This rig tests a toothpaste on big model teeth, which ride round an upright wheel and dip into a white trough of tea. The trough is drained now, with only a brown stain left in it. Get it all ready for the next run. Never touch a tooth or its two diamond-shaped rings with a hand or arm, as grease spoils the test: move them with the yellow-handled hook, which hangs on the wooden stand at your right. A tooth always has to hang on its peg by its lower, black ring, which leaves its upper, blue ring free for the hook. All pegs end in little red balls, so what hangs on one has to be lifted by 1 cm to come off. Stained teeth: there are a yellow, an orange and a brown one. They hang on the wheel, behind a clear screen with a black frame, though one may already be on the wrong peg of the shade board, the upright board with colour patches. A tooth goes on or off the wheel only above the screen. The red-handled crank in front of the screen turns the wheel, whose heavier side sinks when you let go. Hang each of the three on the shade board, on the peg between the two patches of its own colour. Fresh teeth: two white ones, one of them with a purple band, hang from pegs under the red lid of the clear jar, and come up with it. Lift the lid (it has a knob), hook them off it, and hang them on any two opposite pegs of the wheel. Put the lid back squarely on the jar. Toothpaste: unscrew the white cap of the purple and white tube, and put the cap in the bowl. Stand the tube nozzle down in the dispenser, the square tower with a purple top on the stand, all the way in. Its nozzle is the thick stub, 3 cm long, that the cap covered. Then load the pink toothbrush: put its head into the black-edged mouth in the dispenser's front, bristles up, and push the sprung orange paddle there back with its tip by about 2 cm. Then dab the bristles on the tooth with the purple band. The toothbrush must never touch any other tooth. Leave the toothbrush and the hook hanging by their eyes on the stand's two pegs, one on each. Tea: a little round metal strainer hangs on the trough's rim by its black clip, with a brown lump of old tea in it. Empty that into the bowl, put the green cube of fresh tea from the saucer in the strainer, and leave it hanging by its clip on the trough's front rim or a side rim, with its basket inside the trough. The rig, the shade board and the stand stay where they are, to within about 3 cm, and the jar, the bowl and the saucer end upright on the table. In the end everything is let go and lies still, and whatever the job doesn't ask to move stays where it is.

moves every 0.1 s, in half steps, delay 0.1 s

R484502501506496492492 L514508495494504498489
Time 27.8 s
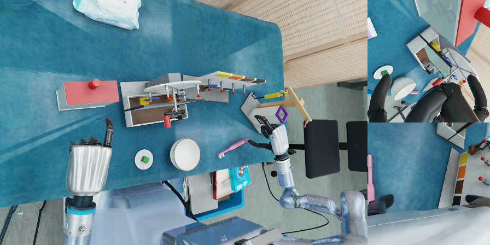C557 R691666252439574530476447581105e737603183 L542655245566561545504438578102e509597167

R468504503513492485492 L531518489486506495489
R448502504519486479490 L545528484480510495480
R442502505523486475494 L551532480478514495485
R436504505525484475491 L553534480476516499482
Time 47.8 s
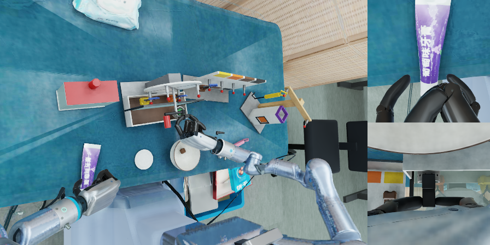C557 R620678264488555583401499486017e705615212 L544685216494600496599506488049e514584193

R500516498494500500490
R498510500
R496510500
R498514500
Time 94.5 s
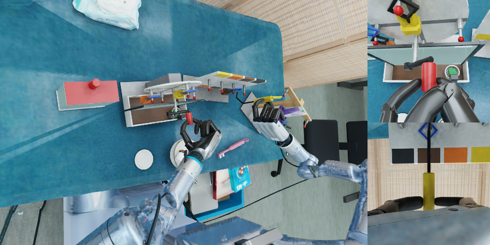C557 R666633275506533594400499507015e722577215 L608657259482582555598511515019e530586212

R439476477481494513490
R453478488488494509490
R448464490492494506490
R430444489492494506490
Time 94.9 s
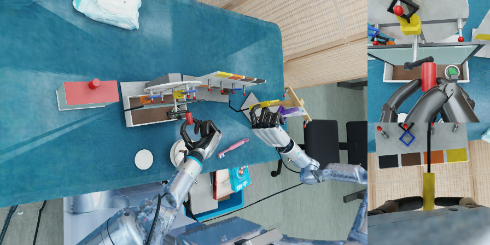C557 R657629270500543590400492504015e721572216 L608657259482582555598511515019e530586212

R414428490496492506490
R418434490500492502490
R420444490504494500490
R422452490504494498490
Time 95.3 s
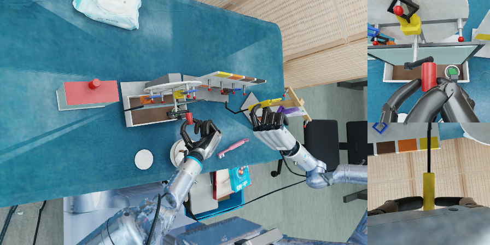C557 R641616268495545589401489500015e716562218 L608657259482582555598511515019e530586212

R426464491504494496490
R430470491506494496490
R430480489506494496490
R428484489506494496490
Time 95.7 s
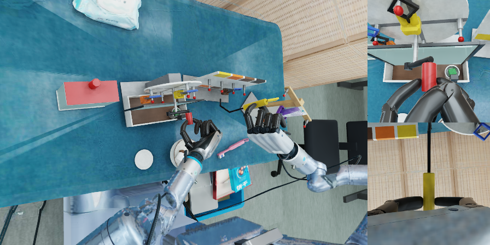C557 R627609267494541591400492497015e709558221 L608657259482582555598511515019e530586212

R429494487506494494490
R431500485508494494490
R453502488504496498490
R462504492504498498490
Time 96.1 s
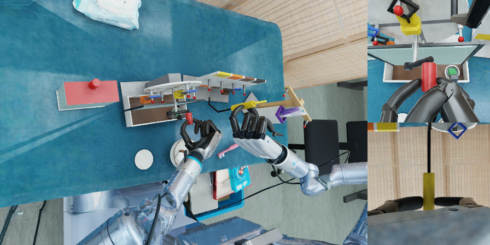C557 R615608265492536593400495494015e701559224 L608657259482582555598511515019e530586212

R460504494506498496490
R458502490504496496490
R466502492504496496490
R480502495
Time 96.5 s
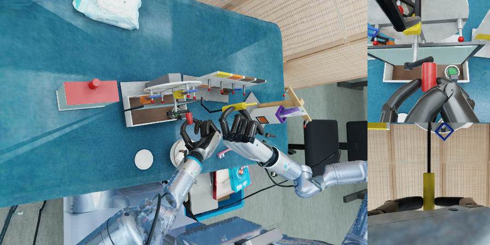C557 R608608264492533594400498493015e695561227 L608657259482582555598511515019e530586212

R482502495502498500490
R480500497504498498490
R480500495
R482500495
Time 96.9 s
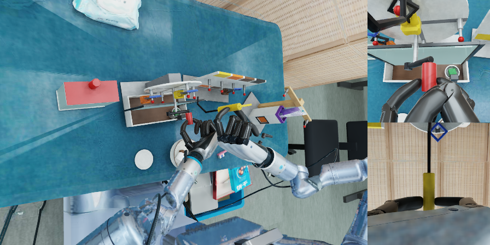C557 R605609263492532595400500492015e693562227 L608657259482582555598511515019e530586212

R480502495502498498490
R480500495
R486500495
R492500498
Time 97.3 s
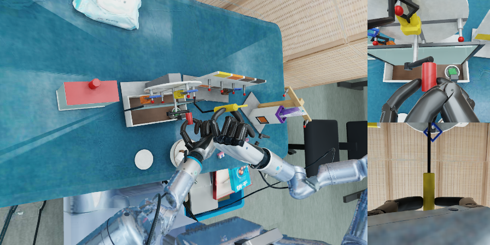C557 R602609263492531595400500491015e690562228 L608657259482582555598511515019e530586212

R494500498
R494500498
R494500498
R496500498
R496500496
R496500496
R494500496
R496500498
R496498498
R496498498
R496498498
R496500496
R496500496
R496500498
R496500498
R496498498
R496500498
R496500498
R496498498
R496498498
R496500498
R496500498
R496500498
R496500498
R495498518502496500490
R494496538502494502490
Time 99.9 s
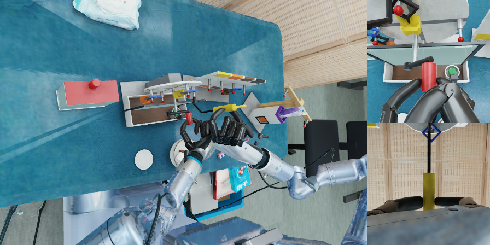C557 R601609263491531595400500490015e690562228 L608657259482582555598511515019e530586212

R498490544
R498490538
R497478520
R498468506
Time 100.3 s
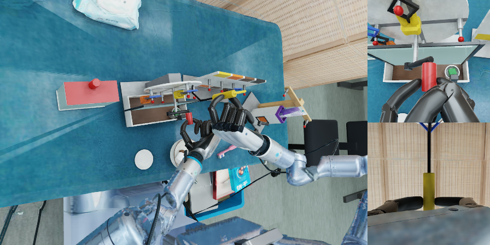C557 R601608271489530595401500489015e691561227 L608657259482582555598511515019e530586212

R501474486
R503482474
R508486460502498498490
R510488456
